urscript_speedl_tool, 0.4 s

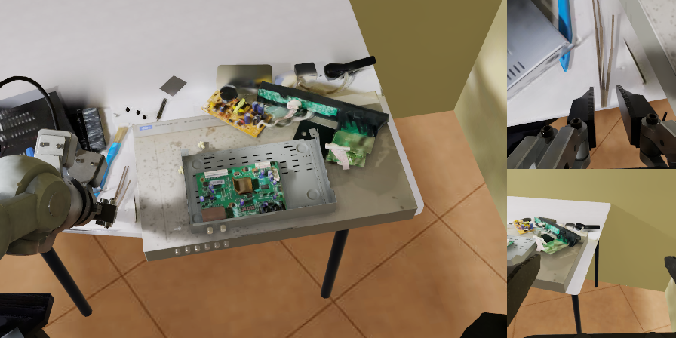R 376 660 363, -37 27 89, 92 0 38, 100. L -230 858 456, 7 92 39, 98 0 -18, 19. Camera 887, 0 85 53, 100 0 0

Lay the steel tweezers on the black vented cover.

speedl(in_tool([0.000, 0.000, 0.000, 0.00, 0.00, 0.00]), a=5) # right
rq_move(0) # right
speedl(in_tool([0.002, -0.001, 0.037, -0.01, -0.01, 0.00]), a=5) # left
rq_move(255) # left
